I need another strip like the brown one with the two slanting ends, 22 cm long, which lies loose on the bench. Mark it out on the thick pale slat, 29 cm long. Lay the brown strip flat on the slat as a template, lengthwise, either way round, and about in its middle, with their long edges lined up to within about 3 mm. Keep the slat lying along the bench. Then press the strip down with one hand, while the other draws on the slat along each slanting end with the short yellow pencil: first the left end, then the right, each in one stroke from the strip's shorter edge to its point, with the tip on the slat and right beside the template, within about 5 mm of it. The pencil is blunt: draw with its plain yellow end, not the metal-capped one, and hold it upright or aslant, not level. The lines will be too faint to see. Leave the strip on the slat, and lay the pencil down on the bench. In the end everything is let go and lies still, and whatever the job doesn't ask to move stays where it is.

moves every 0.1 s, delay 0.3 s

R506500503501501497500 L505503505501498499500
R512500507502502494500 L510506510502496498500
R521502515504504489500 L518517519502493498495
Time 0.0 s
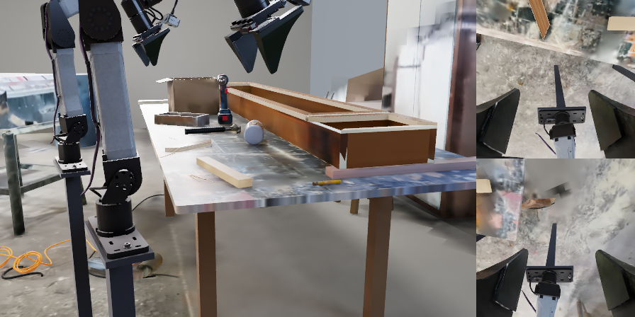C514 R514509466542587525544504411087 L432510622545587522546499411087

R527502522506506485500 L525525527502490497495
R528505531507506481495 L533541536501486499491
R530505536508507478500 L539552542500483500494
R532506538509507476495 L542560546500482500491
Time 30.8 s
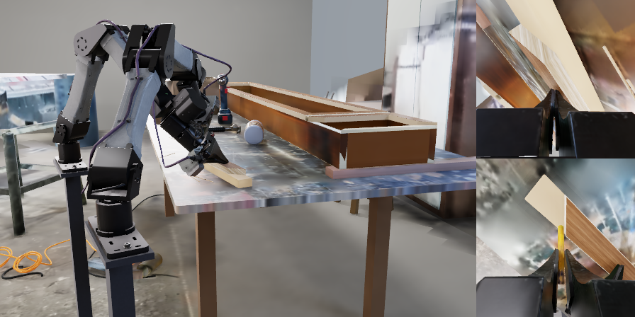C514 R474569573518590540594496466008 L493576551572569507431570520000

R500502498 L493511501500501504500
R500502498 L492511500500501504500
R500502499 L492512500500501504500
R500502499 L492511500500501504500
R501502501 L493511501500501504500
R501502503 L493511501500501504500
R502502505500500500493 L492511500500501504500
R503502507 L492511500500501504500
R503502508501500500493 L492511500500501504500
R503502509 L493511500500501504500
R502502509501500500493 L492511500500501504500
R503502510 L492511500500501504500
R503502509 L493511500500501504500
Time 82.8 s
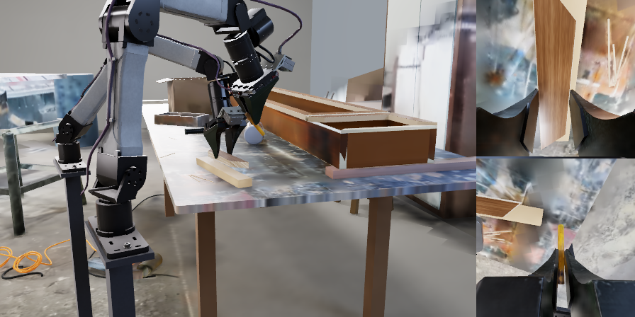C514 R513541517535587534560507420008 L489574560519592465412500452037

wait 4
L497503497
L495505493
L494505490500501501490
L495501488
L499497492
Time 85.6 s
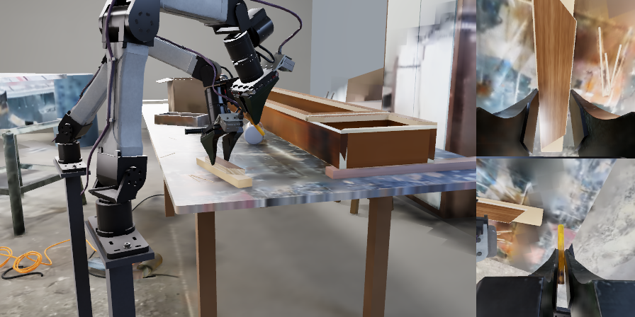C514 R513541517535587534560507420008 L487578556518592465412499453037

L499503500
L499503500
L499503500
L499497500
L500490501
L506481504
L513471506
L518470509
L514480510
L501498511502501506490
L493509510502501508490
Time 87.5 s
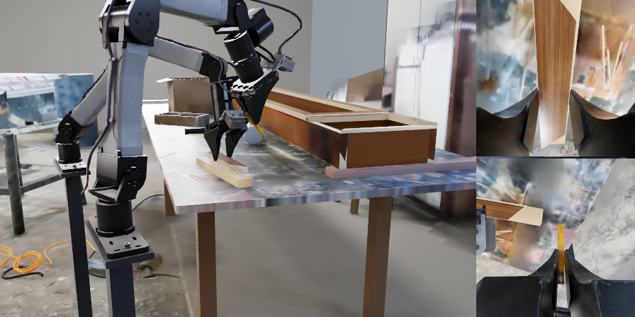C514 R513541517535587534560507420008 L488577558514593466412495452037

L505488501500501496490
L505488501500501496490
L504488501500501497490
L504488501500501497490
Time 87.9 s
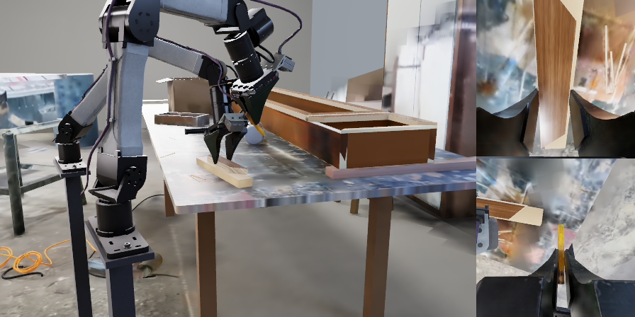C514 R513541517535587534560507420008 L489577558515593465412496452037

L504488501500501497490
L504489501500501497490
L504489501500501497490
L504490501
L504493500
L502497500
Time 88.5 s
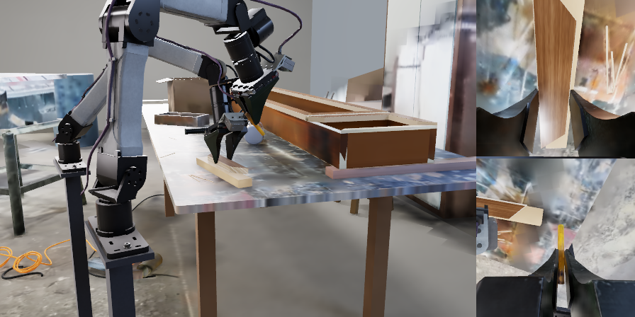C514 R513541517535587534560507420008 L489576558517592465412498452037

hold
L498501500
hold
L498501500
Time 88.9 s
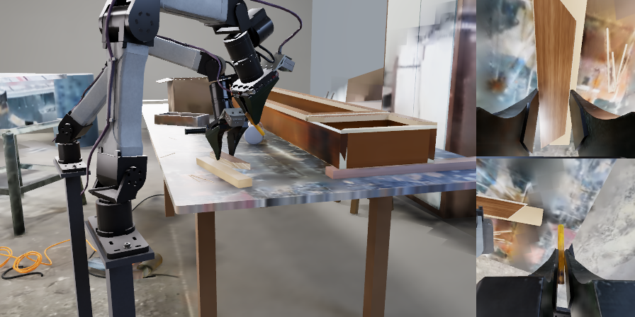C514 R513541517535587534560507420008 L491574558518592465412500453037

L498501501
L498501501
L498501500
L498501500
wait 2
L496502499
L493504497
L490506496
L490508495
L495507495
L501506494
L504505494
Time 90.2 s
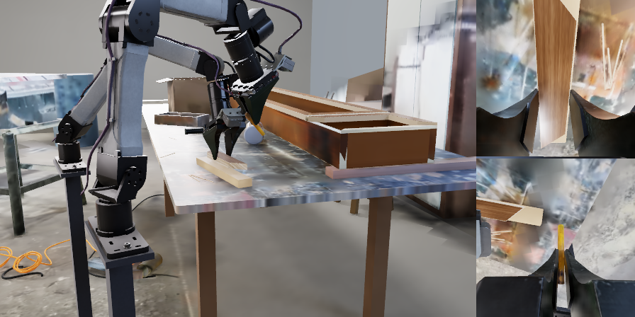C514 R513541517535587534560507420008 L487575558516593466412498453037

L503506494
L502507494
L502507494
L503507494
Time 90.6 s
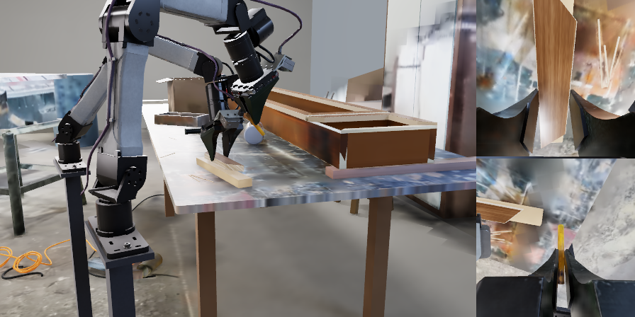C514 R513541517535587534560507420008 L487575558516593466412498453037

L504507494
L503508494
L503510494
L502509494
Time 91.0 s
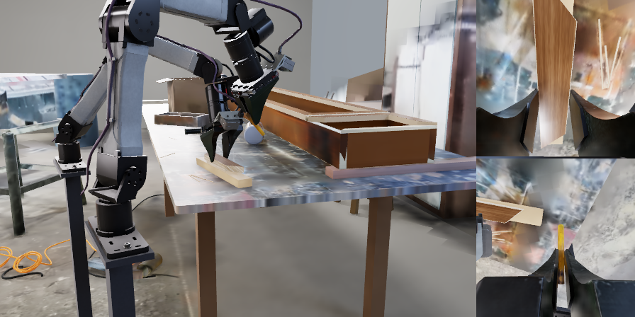C514 R513541517535587534560507420008 L486576558516593466412498453037

L502508494
L502507494
L502506494
L502506495
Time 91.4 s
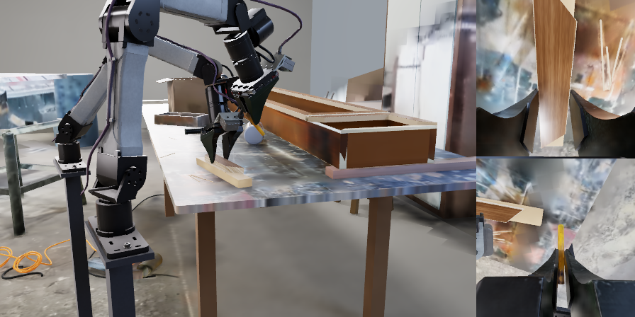C514 R513541517535587534560507420008 L487577558517592466412498453037

L502506494
L502505495
L501503497
L501503498
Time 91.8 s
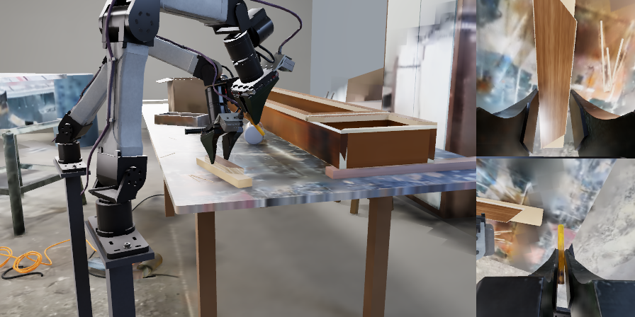C514 R513541517535587534560507420008 L487578557517592466412499453037

L500503498
L500503499
L500503499
L500503499
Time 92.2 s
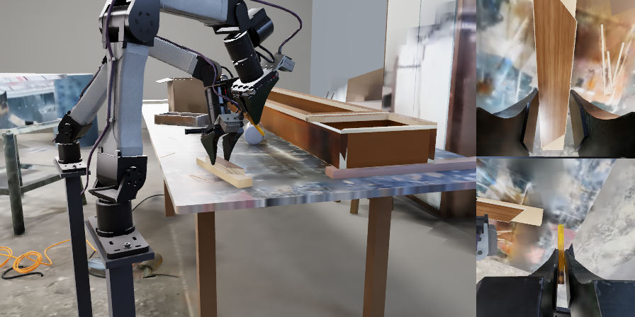C514 R513541517535587534560507420008 L487578557518592466412500453037

L500503499
L500503499
L500503499
L499503499
L500502499
L500503499
L500502499499500500526
L500502499499500500526
L500502499499500500523
hold
L498499500
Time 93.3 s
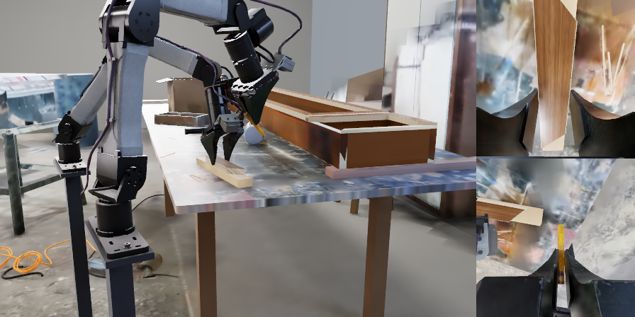C514 R513541517535587534560507420008 L487579557519592466412500453060

L498499500
L498499500
L498494501
L498489501500500499500
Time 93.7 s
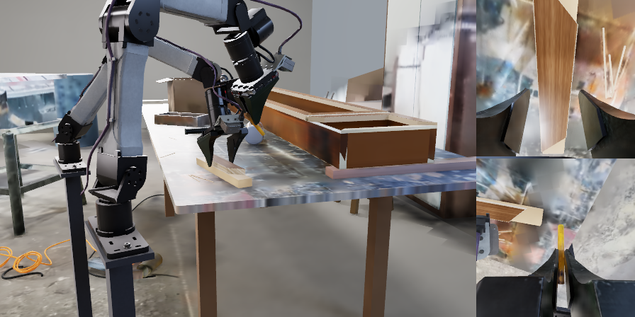C514 R513541517535587534560507420008 L488579557519592465412500453061

L499479500500500496500
L500470500499500494500
L500462500499500492500
L500458500499500491500
L504467506508502488460
L509477510516504485460
L510484512527507480460
L514483512535510474477
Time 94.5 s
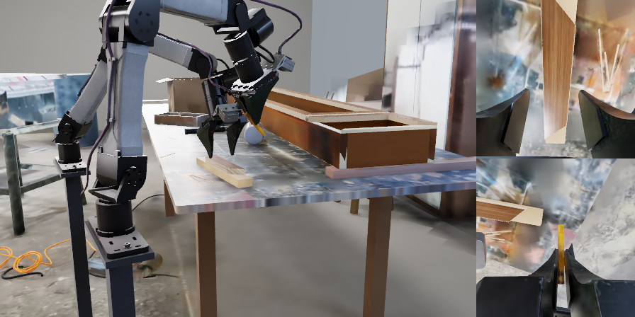C514 R513541517535587534560507420008 L488569556526590466412508453034

R500500506500499499493 L515478512539512470486
R501500512 L520470512541513467500
R502501529501496498493 L522466512541512465500
R504501543503494498493 L522465513541512465500
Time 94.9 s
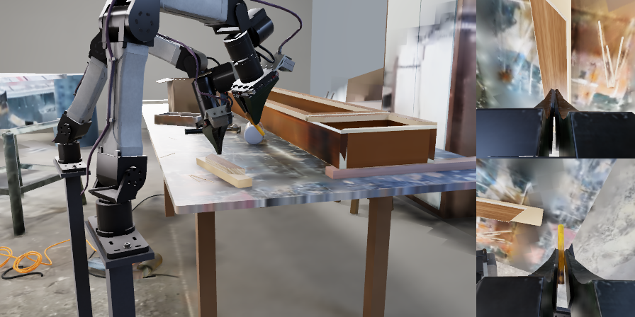C514 R513541517535587534560507420008 L486571555534592483409528468000

R501501557504492497493 L517469512537510468500
R500501564504491496493 L514471510534509471500
R495501568505490496493 L512481510526506479500
R490502569505489496493 L509491509520504486500
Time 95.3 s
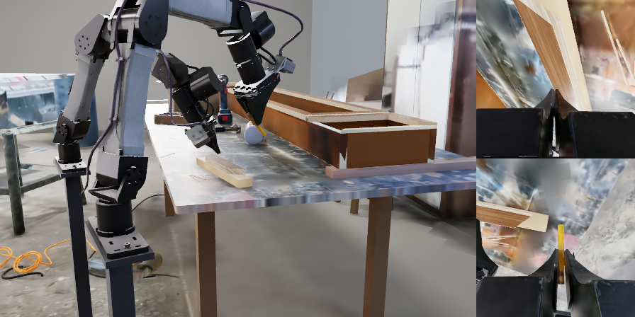C514 R514543528533587536565507424008 L486571555556582508417556504000

R478504566505488497493 L510492509514500490500
R468506564504487497493 L509495510511499493500
R455509558503486498493 L508496509508498494500
R448511554503485498493 L506498509507498496500
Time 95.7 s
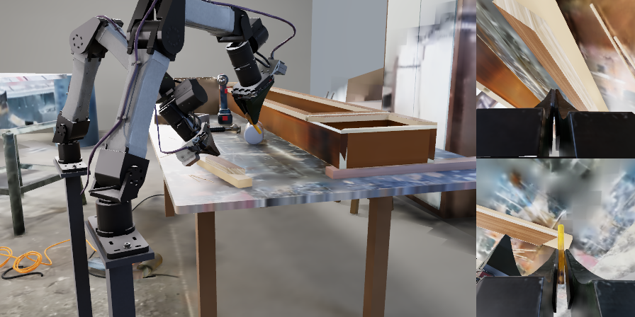C514 R509545548529586542574507433008 L487571555564575515423561519000

R443513548502485499493 L504499509507497497500
R442513547502485499493 L504499509507497497500
R446512545502486499493 L504499509507497497500
R449511542502487499493 L504498509507497497500
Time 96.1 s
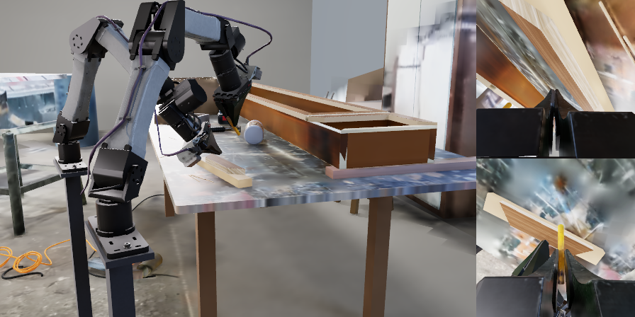C514 R494549562522586545584507446008 L488571555565574516424562519000

R457510535502490499493 L503497507505498497500
R464509529502491499493 L503496505504499497500
R475506520501494500493 L502497503502499498500
R483504516501496500493 L501499502
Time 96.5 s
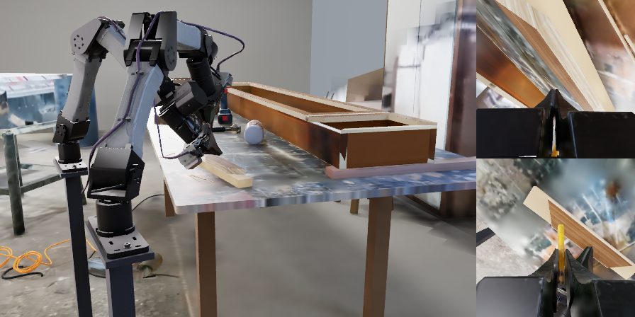C514 R475554575514586549591507460008 L488571557566573520425562521000

R489502510
R492503504
R492504501
R492504501
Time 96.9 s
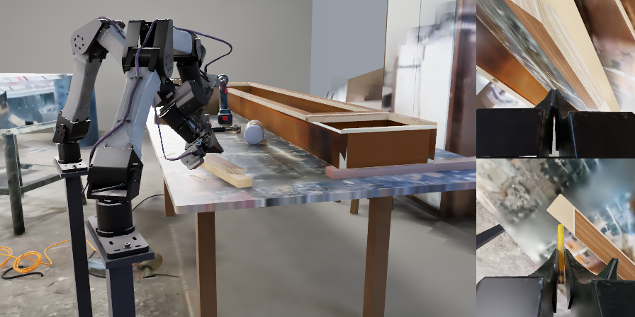C514 R472554580513585551593508463008 L489570558567571522426563522000

R492504501
R492504501
R493504501
R495503501
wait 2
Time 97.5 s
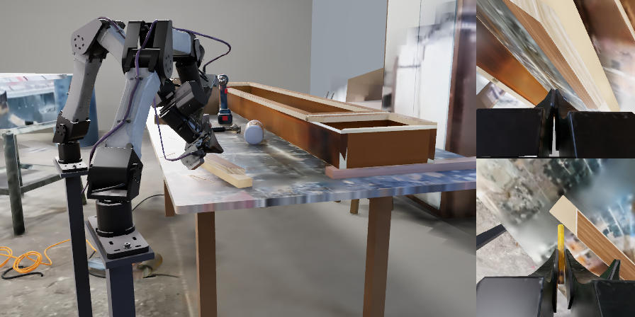C514 R470555580512585551593508464008 L489570558567571522426563522000

hold
hold
hold
R502503499 L499505500
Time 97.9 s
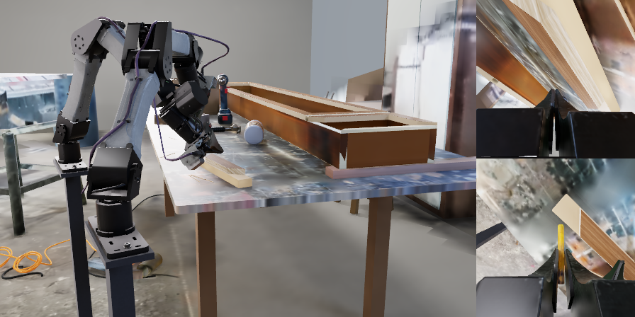C514 R469555580512586550593508465008 L489571558566571522425563522000

R502507498498501500493 L499510500501500502500
R504515496497501500493 L500514500501500503500
R505522494495501501493 L500516500501500503500
R506526492494502501493 L501511499501500502500
R507529491493502501493 L502507499
R506527490493502501493 L500506498500500502500
R507523490494502501493 L498509498499501503500
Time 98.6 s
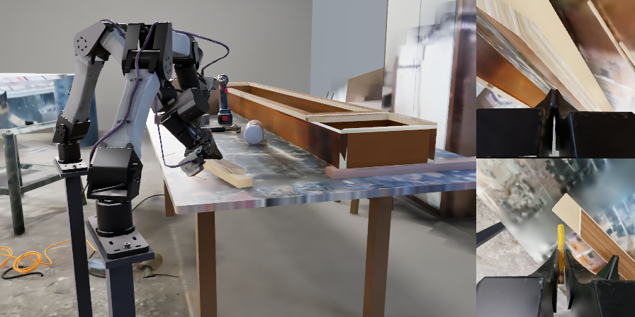C514 R469558580512587548593507465008 L488576558563574524423559523000

R508519488494502501493 L495513499499501505500
R509517487495502501493 L492517499500502507500
R510516487495503501493 L493516499500502507500
R510515487495503501493 L493516499500501507500
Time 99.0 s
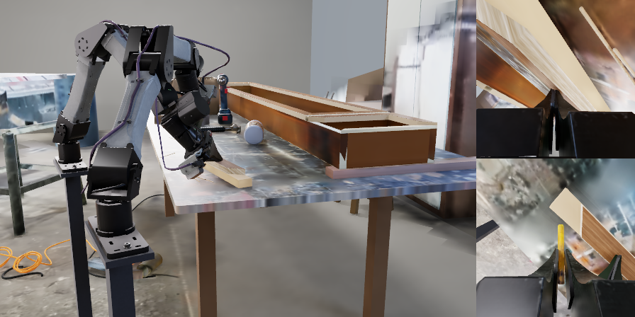C514 R469562578511589545593506464008 L488577558563574524423559523000

R509509491497502500493 L493516499500501507500
R507508492497502500493 L493516499500501507500
R507508493498502500493 L492516499500501507500
R507508493 L492516499500501507500
